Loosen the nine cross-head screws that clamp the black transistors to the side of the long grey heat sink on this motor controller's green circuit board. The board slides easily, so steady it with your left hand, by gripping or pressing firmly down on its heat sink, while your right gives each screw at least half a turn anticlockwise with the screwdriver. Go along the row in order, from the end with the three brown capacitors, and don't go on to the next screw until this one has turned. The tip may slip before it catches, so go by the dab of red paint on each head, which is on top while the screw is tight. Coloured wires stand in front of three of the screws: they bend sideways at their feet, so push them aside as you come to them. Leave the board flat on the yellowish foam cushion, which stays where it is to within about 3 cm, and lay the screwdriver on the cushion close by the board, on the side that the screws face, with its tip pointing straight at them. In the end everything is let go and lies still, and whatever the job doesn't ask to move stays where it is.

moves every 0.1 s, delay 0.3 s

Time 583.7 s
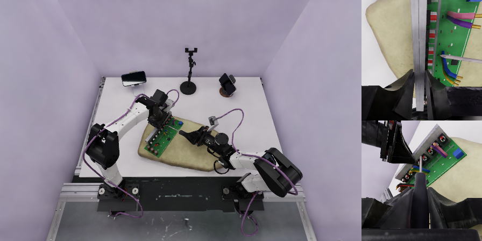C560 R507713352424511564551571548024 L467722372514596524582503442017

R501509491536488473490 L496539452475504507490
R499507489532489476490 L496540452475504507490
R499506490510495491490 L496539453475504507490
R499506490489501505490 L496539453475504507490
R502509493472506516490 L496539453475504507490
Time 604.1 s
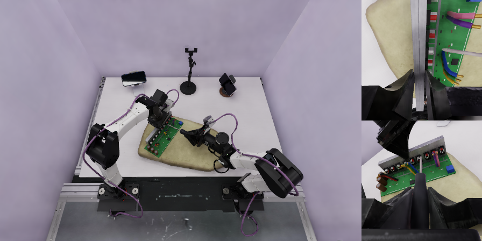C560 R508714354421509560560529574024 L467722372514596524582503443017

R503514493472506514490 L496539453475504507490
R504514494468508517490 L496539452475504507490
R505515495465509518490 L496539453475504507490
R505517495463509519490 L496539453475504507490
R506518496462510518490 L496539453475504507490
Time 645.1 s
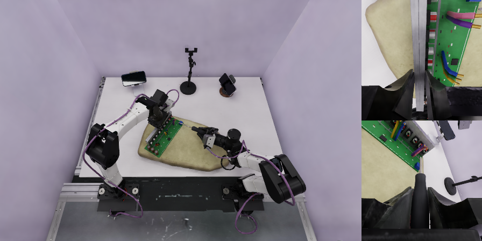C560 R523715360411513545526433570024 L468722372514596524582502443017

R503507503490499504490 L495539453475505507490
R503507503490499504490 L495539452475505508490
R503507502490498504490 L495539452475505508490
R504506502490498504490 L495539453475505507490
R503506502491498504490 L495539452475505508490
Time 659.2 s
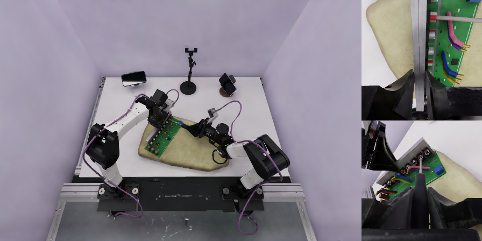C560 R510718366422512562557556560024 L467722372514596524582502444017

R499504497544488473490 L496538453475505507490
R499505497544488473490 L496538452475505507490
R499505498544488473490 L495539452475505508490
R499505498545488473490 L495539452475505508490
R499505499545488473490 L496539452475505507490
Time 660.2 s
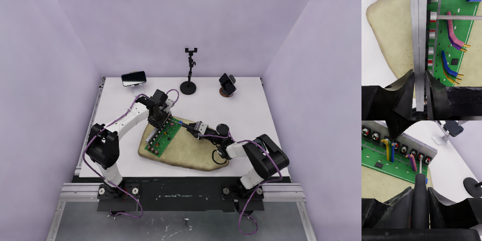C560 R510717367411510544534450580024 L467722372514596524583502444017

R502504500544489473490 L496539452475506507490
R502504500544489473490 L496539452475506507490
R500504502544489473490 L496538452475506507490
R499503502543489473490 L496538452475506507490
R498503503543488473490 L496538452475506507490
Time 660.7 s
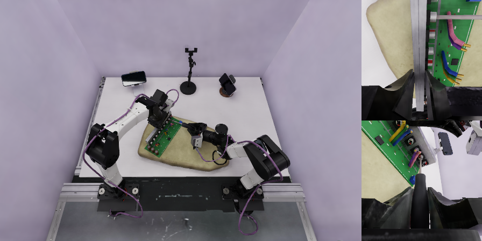C560 R510717367408516537503412547024 L467722372514596524583502444017

R498503503543488473490 L496539452475506507490
R498502503532491480490 L496539452475506507490
R498501503520494487490 L496538452475506507490
R499500503510497493490 L496538452475506507490
R500500502505498496490 L496538452475506507490
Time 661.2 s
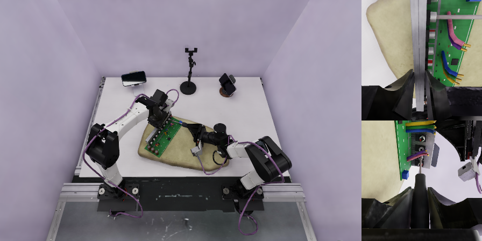C560 R510716366410526534472404500024 L467722372514596524583502444017

R500500500500500500490 L496539452475506507490
R500500500500500500490 L496538452475506507490
L496538452475506507490
L496538452475506507490
L496539452475506507490
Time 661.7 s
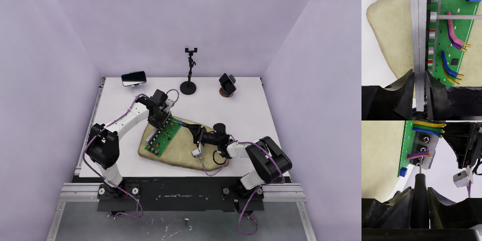C560 R510716366410528534467406491024 L467722372514596524583502444017

L496539452475506507490
L496538452475506507490
L496538452475506507490
L496538452475506507490
L496538452475506507490
L496539452475506507490
L496539452475506507490
R502498499495501502490 L496539452475506507490
R504496497490502503490 L496538452475506507490
R504495497489502504490 L496538452475506507490
R506496495490502503490 L496538452475506507490
R500500500500500500490 L496539453475506507490
R500500500500500500490 L495539453475505507490
L495539453475505508490
L495539453475505508490
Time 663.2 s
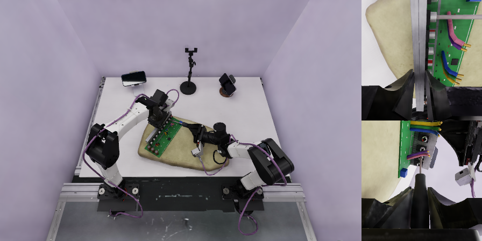C560 R510716366410529534469405499024 L468722372514596524582502443017

R503499500496501503490 L495539453475505508490
R506497499491503506490 L494539452475505508490
R505497498491502506490 L494539452475505508490
R507497496492502505490 L494539452475505508490
R509497495494501504490 L494540452475505508490
R511496493495501503490 L495539452475505508490
R512498492495501503490 L495539452475505508490
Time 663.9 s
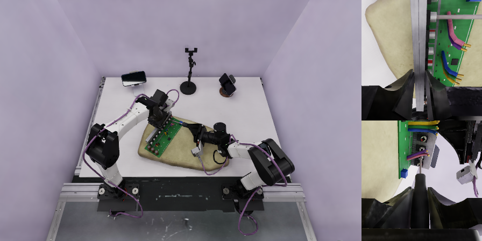C560 R510716366410528534472404505024 L468722372514596524582502443017

R512501491495501503490 L495539453475505508490
R511504491495500502490 L495539452475505508490
R508510490488502505490 L494539452475505508490
R504517487480502508490 L494539452475505508490
R502518487469504515490 L494540452475505508490
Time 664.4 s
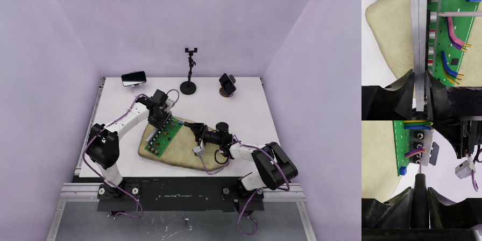C560 R513713366410525536476403508024 L468722372514596524582502443017

R501515488461507520490 L495539453475505508490
R501515489455508523490 L495539453475505508490
R501514489452509525490 L495539453475505508490
R501514490451509526490 L494539452475505508490
R502515490450509526490 L494539452475505508490
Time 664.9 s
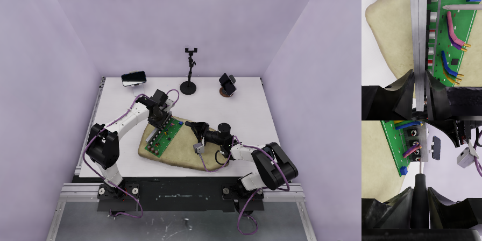C560 R514713366410519538494406534024 L468722372514596524582502443017

R502515489455509524490 L494539452475505508490
R501514489460509521490 L494540452475505508490
R502514490457511522490 L494539452475505508490
R503514492451512525490 L495539453475505508490
R503515493446513528490 L495538453475505507490
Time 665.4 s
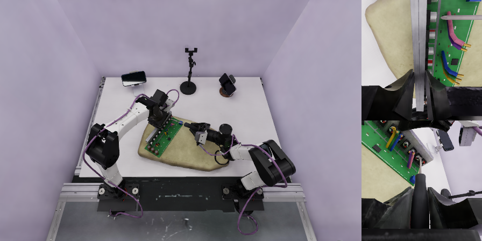C560 R513714365409510541525434571024 L468722372514596524582502443017

R503516493444513530490 L495539452475505508490
R504517494442514530490 L494540452475505508490
R505516494442514531490 L494539452475505508490
R505515495442514531490 L495539453475505508490
R505515495442514532490 L495539453475505508490
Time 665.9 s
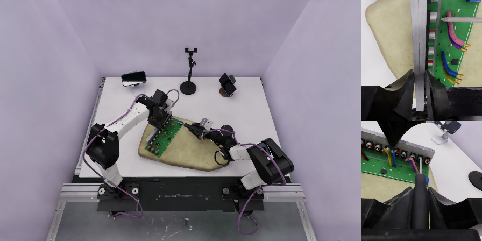C560 R513715364414505551550490586024 L468722372514596524582502443017

R505516495442515532490 L495539453475505508490
R506518496441515531490 L494539452475505508490
R506520499448515526490 L494539452475505508490
R505522501455514520490 L494539452475505508490
R505520501468510513490 L494540452475505508490
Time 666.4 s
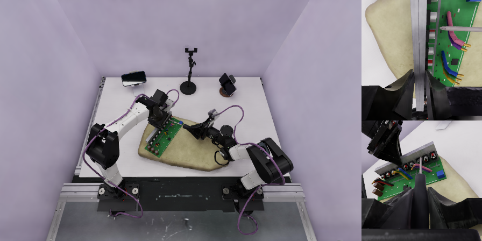C560 R512714363420506560552557563024 L468722372514596524582502443017

R503518502478507507490 L494539452475505508490
R501516503486504503490 L495539452475505508490
R498515502490502501490 L495538453475505507490
R497514503493501500490 L495539453475505508490
R497512502494501500490 L495539452475505508490
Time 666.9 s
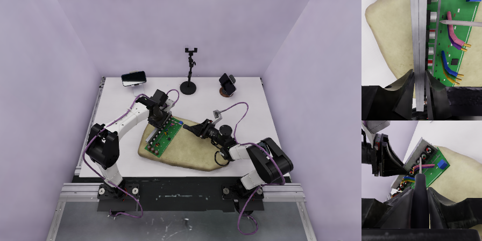C560 R512716363426513566545583534024 L468722372514596524582502443017

R496511501495500499490 L495539452475505508490
R500500500500500500490 L494539452475505508490
L494539452475505508490
L494539452475505508490
L495539452475505508490
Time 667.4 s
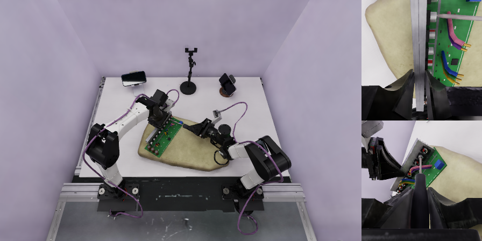C560 R512718364427515566545584531024 L468722372514596524582502443017

R502499499 L495539453475505508490
R505498498499499499490 L495539453475505508490
R505498498 L494539452475505508490
R505497496500498498490 L494539452475505508490
R505498496502498497490 L494539452475505508490
R505501493506496493490 L495539452475505508490
R506502491510494490490 L495539452475505508490
R504505489515492487490 L494539452475505508490
R502508488518491485490 L494539452475505508490
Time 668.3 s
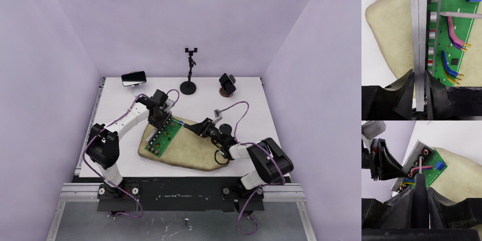C560 R513716364427514567546582533024 L468722372514596524582502443017

R500511488524489481490 L494539452475505508490
R500510488530488477490 L495539453475505508490
R500509489535487475490 L495539453475505508490
R501509489538486473490 L495539452475505508490
R498508486535486476490 L494539452475505508490
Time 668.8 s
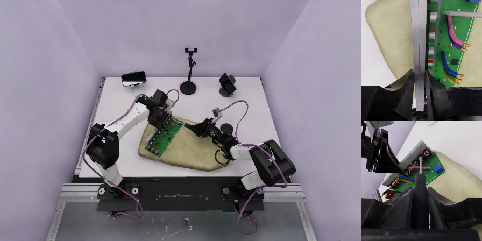C560 R514715365424511564555563554024 L468722372514596524582502443017

R496509483531486478490 L494539452475505508490
R496509484508493493490 L494539452475505508490
R498509486488499506490 L495539452475505508490
R500509489471505517490 L495539452475505508490
R502510490461508522490 L495539453475505508490
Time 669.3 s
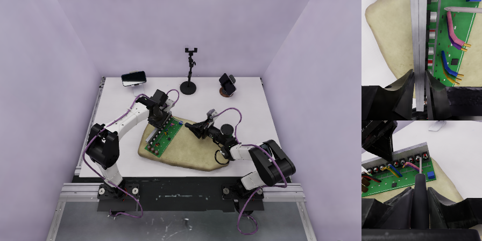C560 R514715365419508559559524577024 L468722372514596524582502443017

R503511492455510525490 L494539452475505508490
R504513493452512526490 L494540452475505508490
R503514496456512523490 L494539452475505508490
R502514498461511520490 L495539453475505508490
R502512500472508513490 L495539453475505508490
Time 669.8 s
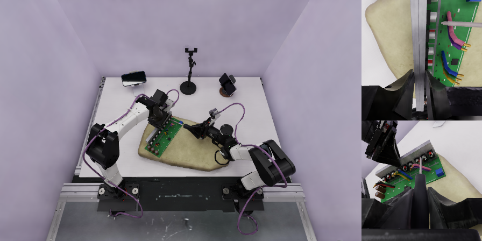C560 R512715363422510561553561558024 L468722372514596524582502443017

R501511502481505508490 L494539452475505508490
R499511502488503503490 L494539452475505508490
R498510502492502501490 L494539452475505508490
R497511502494501500490 L495539453475505508490
R496512500494500500490 L494539452475505508490
